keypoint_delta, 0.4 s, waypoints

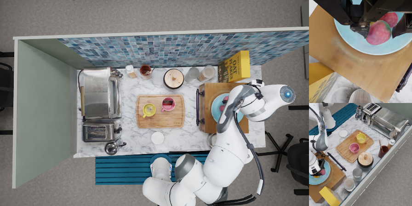R 503 841 54, 0 100 2, -85 1 -52, 51. Camera 1061, -2 100 4, 100 2 0

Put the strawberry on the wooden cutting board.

R434493478467501475535500517
